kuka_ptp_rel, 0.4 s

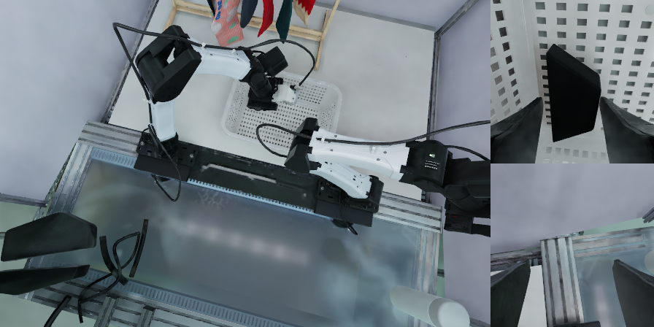R joints -96 29 50 -46 2 1, -27 -507 264, -13 -89 -43, -99 14 0, 86. L joints -45 106 62 -29 9 45, 257 45 24, 12 -33 -94, -99 0 -12, 58. Camera -206 -3 874, 26 5 -96, 25 -97 1

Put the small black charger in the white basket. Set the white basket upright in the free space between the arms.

R: PTP_REL {A1 -18.62, A2 -0.50, A3 -1.92, A4 6.41, A5 5.21, A6 1.26}
R: GRIP(87.3)
L: PTP_REL {A1 -0.98, A2 -5.03, A3 7.46, A4 -13.08, A5 -0.44, A6 -1.11}
L: GRIP(58.0)
